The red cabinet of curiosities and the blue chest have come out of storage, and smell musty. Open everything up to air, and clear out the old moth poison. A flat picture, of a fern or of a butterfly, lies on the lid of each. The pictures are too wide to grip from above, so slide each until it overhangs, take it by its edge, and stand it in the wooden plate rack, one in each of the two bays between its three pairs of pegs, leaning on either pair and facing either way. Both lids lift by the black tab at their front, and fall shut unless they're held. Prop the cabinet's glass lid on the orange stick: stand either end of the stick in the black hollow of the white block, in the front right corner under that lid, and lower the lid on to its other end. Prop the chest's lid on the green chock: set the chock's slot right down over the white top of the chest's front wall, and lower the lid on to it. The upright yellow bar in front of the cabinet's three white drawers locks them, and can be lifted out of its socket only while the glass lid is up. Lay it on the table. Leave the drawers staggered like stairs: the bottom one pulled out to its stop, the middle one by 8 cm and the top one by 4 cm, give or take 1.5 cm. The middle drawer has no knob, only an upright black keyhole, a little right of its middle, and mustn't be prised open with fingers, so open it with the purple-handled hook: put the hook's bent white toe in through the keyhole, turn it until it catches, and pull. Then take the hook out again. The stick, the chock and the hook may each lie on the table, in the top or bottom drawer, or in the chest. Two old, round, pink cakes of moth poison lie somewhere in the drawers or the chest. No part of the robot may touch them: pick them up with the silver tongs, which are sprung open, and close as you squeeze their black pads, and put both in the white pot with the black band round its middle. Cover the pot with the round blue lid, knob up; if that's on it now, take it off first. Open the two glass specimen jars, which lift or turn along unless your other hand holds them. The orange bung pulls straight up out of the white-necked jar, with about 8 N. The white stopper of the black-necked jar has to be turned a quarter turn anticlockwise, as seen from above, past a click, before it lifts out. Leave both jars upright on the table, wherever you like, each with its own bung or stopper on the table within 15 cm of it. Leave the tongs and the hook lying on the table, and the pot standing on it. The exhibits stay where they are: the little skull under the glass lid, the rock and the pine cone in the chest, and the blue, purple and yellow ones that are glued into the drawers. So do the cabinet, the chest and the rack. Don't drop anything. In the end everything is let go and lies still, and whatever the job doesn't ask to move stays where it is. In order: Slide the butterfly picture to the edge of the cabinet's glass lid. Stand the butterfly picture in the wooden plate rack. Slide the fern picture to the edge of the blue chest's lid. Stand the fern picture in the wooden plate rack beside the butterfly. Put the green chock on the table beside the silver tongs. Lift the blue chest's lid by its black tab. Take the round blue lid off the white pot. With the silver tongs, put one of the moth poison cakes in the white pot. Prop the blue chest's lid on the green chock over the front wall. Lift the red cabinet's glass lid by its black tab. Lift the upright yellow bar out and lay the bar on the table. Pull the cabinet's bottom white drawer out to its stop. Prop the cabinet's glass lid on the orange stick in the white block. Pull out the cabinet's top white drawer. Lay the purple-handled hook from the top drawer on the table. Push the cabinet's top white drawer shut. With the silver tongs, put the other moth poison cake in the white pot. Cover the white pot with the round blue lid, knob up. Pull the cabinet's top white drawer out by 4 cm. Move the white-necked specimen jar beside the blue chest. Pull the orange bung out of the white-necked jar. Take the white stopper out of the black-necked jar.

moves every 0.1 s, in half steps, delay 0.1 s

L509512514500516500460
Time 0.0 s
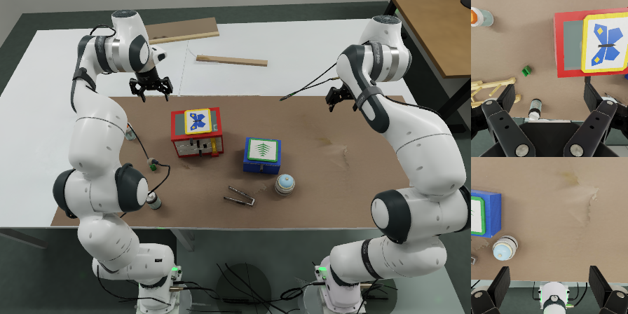C559 R604693411499600495600501503087e612649298 L424697426500600497600500504087e420653312

L520524529501532501460
L533536544503552500460
L542546555503564500460
L548550560501572501460
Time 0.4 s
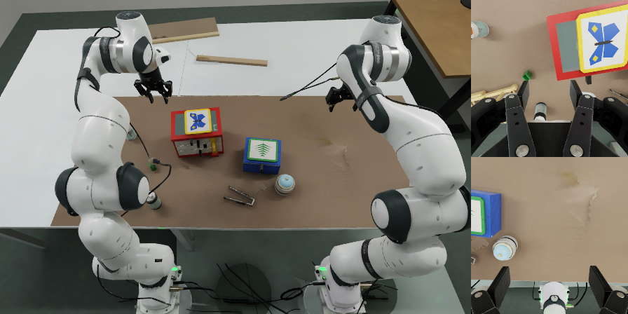C559 R604693411499600495600501503087e612649298 L428701430500600497599499485046e420654315

L551550563503576503460
L554550568503578503463
L554550568503580503478
L556552569504582501493
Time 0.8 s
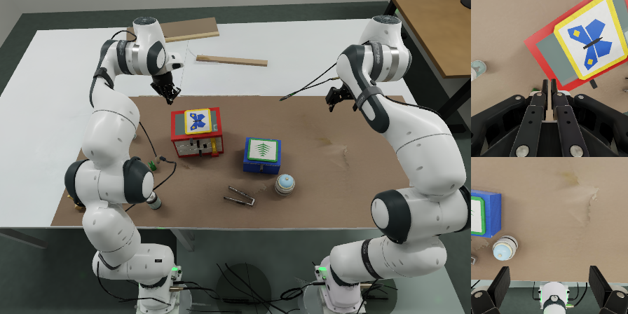C559 R604693411499600495600501503087e612649298 L436710437500600497586499449000e422658322

L556552569503582500500
L557554568503582500500
L559552569504582501500
L559552569504582501500
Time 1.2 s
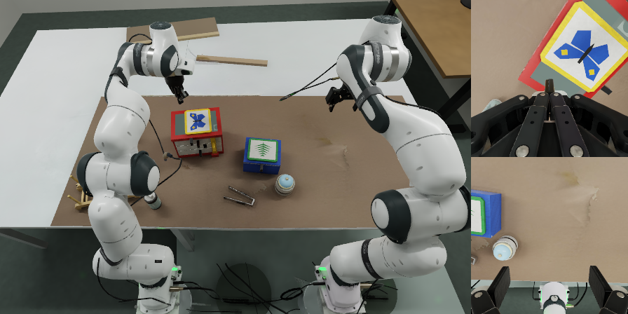C559 R604693411499600495600501503087e612649298 L445719445500600498558499419000e423663330

L559552569504582501500
L558552558503576500500
L558554547501568501500
L540536533501546501500
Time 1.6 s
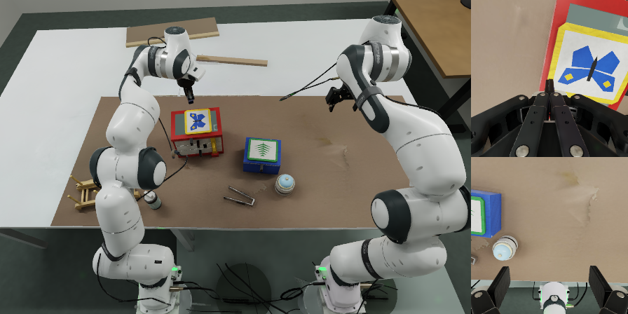C559 R604693411499600495600501503087e612649298 L455729453500600499520499402000e426669337

L522518523501528501500
L507502517501516501500
L499494513503510503500
L498494509503506503500
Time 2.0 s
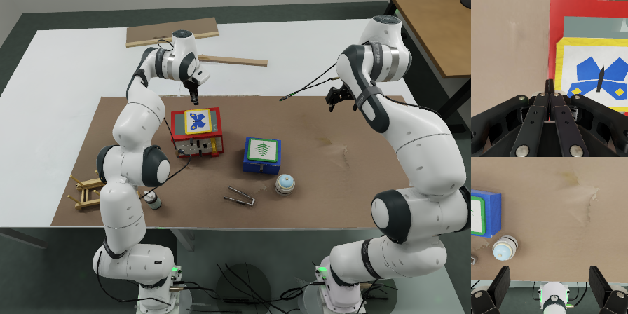C559 R604693411499600495600501503087e612649298 L457730454501600499513499401000e427672340

L499496507
L502498504
hold
hold
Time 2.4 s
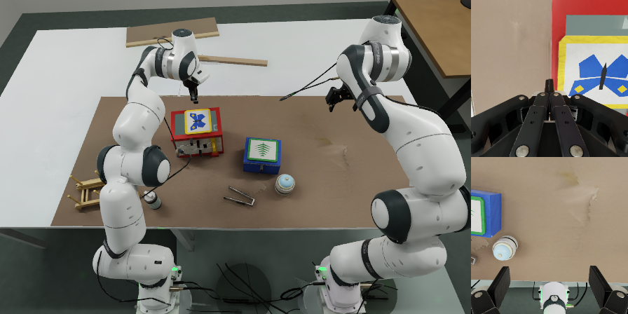C559 R604693411499600495600501503087e612649298 L457730455500600500511500401000e427672340

hold
hold
hold
hold
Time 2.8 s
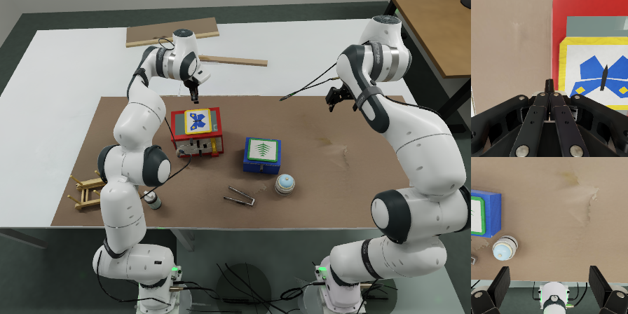C559 R604693411499600495600501503087e612649298 L457730456500600500511500401000e427673341

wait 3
L498514496
L497528494
L497540492
L498548490
L498542479
L494534465
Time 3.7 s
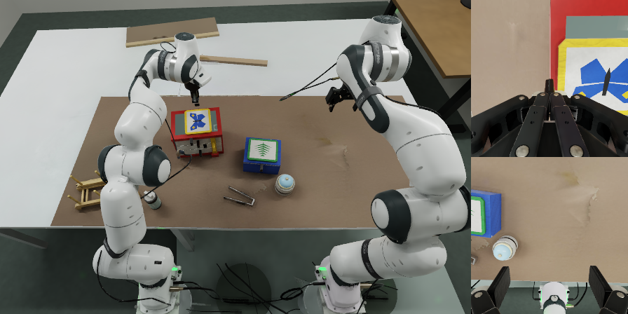C559 R604693411499600495600501503087e612649298 L458736455499600499510499401000e427672340

L493522451
L494510441504496498500
L497502432504496498500
L499502426503496497500
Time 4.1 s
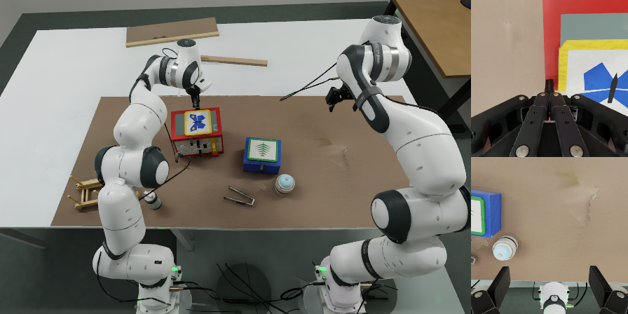C559 R604693411499600495600501503087e612649298 L458738452498600500509500400000e426669337

L501504428501494496500
L502506432501494496500
L501506445501494496500
L502506459501494496500
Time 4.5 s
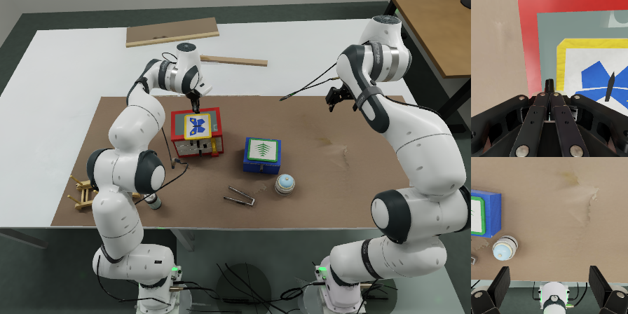C559 R604693411499600495600501503087e612649298 L458737446498600501508501400000e426664331

L504486471498492496500
L505466483496492496500
L505438491496492496500
L506412500497494494500
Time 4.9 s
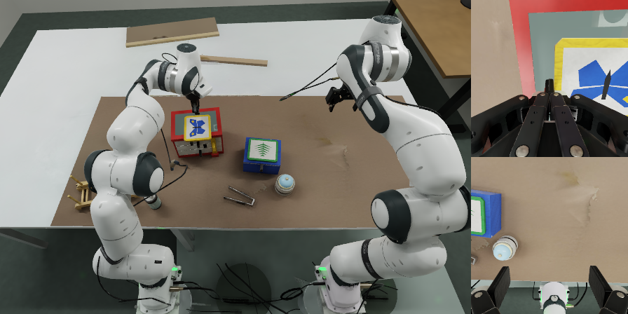C559 R604693411499600495600501503087e612649298 L458734444497600500508500400000e426663329

L509388502500492497530
L513378504500490500530
L505396480505480518529
L495420461510470536517
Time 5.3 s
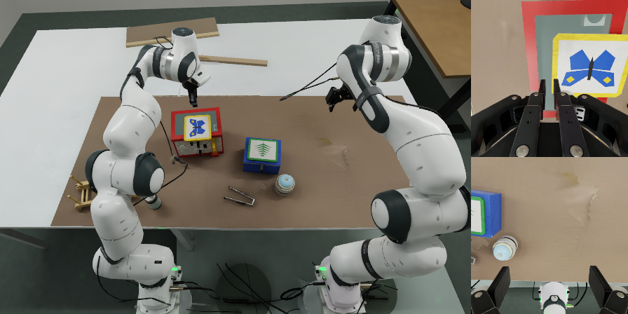C559 R604693411499600495600501503087e612649298 L457716443495600501511502401025e427662329

L486456441518464551505
L479476425524460560500
L470490419536462562500
L463498415546466563500
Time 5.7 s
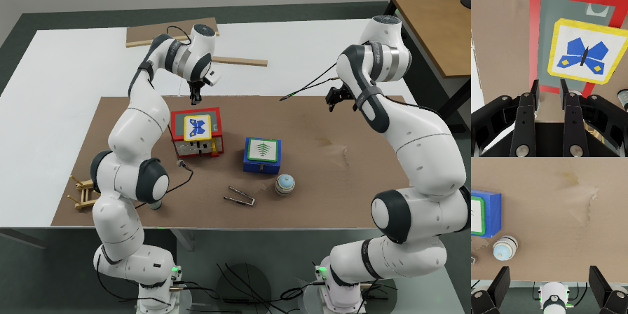C559 R604693411499600495600501503087e612649298 L457710438467594509525518405030e431660323

L459502414557474559500
L460504416564482555500
L463506413569492549500
L466506413574502543500
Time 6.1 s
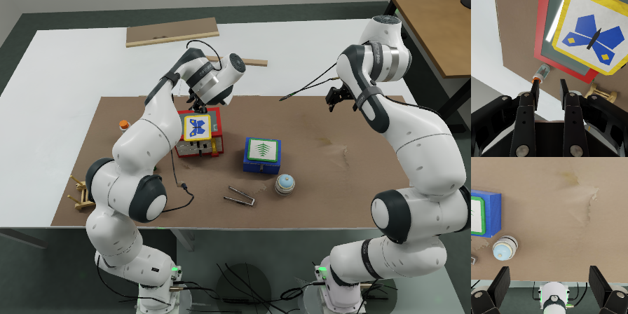C559 R604693411499600495600501503087e612649298 L454708430437573527525552418030e433654310

L474504412578512536500
L481504410579522529500
L488504409577534519500
L492502407576542512500
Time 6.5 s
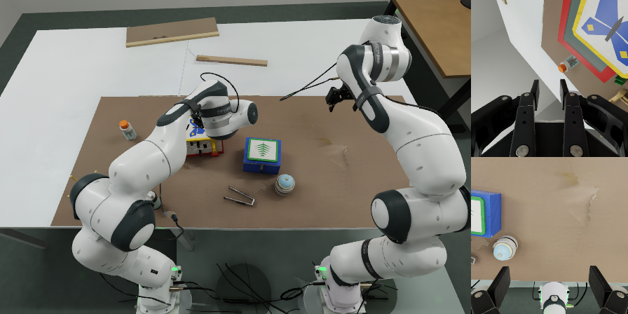C559 R604693411499600495600501503087e612649298 L454706422429542556506583445030e429649293

L497502402571550502500
L499502397565558497500
L503506395556564489500
L507510393547566483500
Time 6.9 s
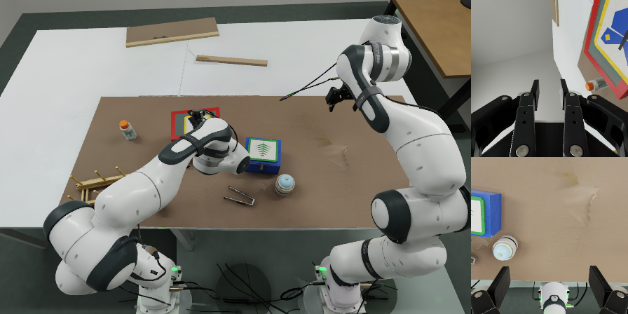C559 R604693411499600495600501503087e612649298 L458703414448514584493598479030e422649273

L511536399537564480500
L512560409527562479500
L511606434515548484500
L509640460505532488500
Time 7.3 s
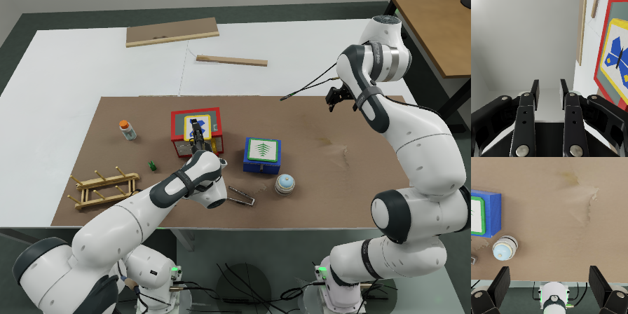C559 R604693411499600495600501503087e612649298 L463709404480498598497600502030e417651260

L506660476498520490500
L506664487495512493500
L502650486496508496500
L499634480494506497500
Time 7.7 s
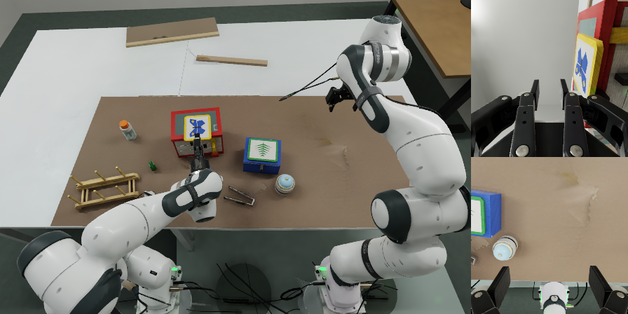C559 R604693411499600495600501503087e612649298 L464726402487498599498600502030e419650264

L496594480494504497500
L492558482
L491530483
L491516483
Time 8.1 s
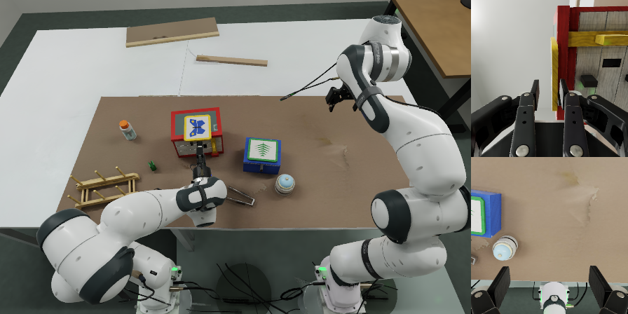C559 R604693411499600495600501503087e612649298 L465737402488500599498600500030e423648273

L489512482
L489512482
L489512482
L491508486
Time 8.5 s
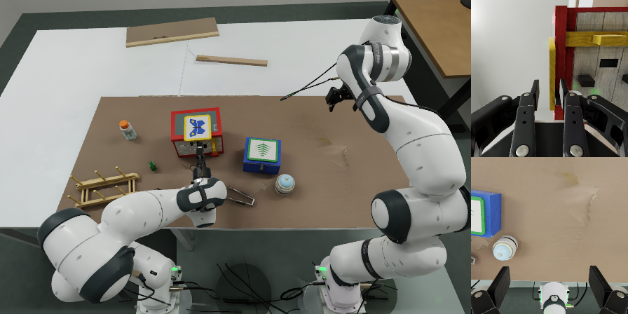C559 R604693411499600495600501503087e612649298 L464738401488501599499600499030e423648273

L492502490
L495496493
L496494496
L499494499
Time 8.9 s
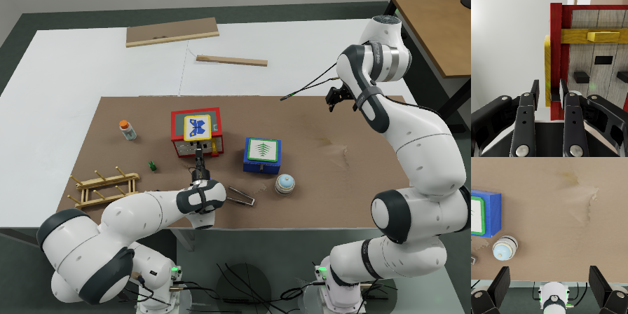C559 R604693411499600495600501503087e612649298 L464738400489501599499600499030e422648273

hold
hold
hold
hold
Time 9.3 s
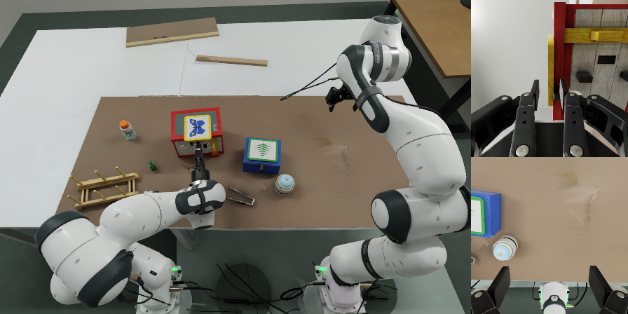C559 R604693411499600495600501503087e612649298 L463738400489500599499600500030e422648273

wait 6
L498506517499502499500
L495510533497504497500
L493512550497506497500
L492512566497506497500
L495512571
L497512572
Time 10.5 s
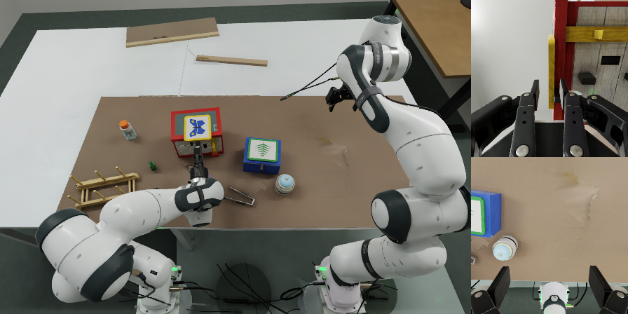C559 R604693411499600495600501503087e612649298 L462737405490499600500600501030e423648275

L499512561497504500500
L498510552
L498508538
L497506530
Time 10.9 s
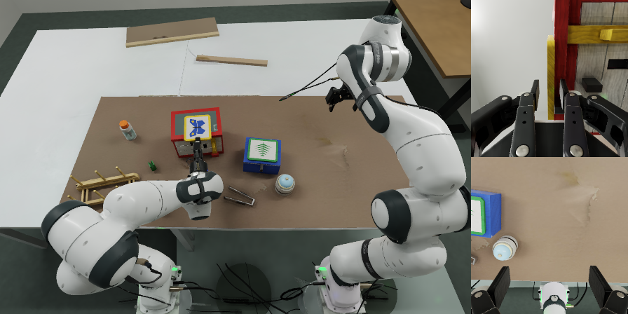C559 R604693411499600495600501503087e612649298 L461738410491499600499600501030e424648280

L495504523
L495504520
L495504520499502499470
L497504519499500499470
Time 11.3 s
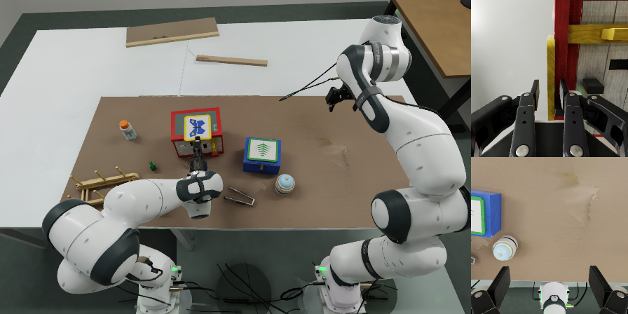C559 R604693411499600495600501503087e612649298 L461738410491499600499600501029e424648280

L497504519499502499470
L497504519499502499486
L497504519499502499491
L498504517499500499491
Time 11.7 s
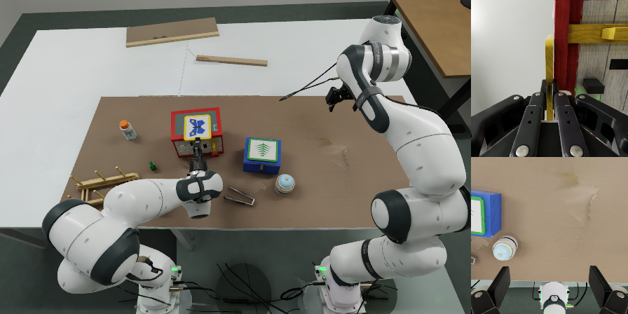C559 R604693411499600495600501503087e612649298 L461738411491499600499600501009e424648281

L498504514499500499491
L500504508
L502504504
hold
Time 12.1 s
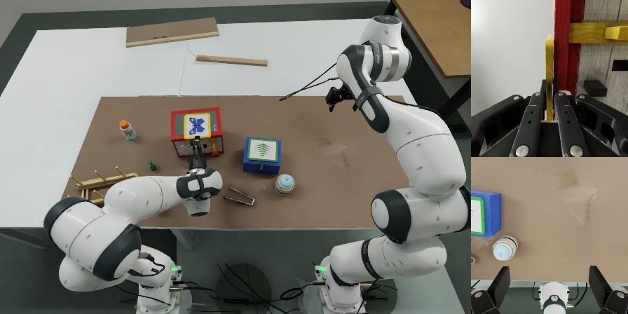C559 R604693411499600495600501503087e612649298 L461738413491499600499600501009e425648282

hold
L498478485
L496452472497500500491
L491416468496496499491
